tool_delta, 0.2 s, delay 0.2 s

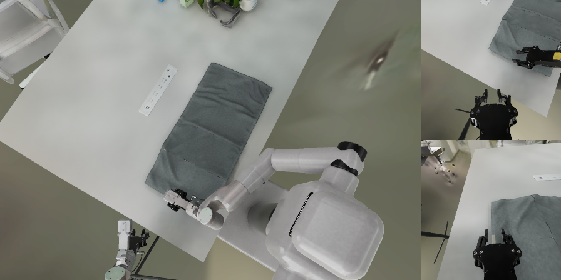R -169 1180 42, -68 65 34, 47 3 88, 39. L -286 1113 -102, -1 86 50, 100 0 2, 30. Camera 1246, 0 97 24, 100 0 0

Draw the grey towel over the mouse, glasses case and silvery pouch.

R528521437509501502501 L500500500500500500501
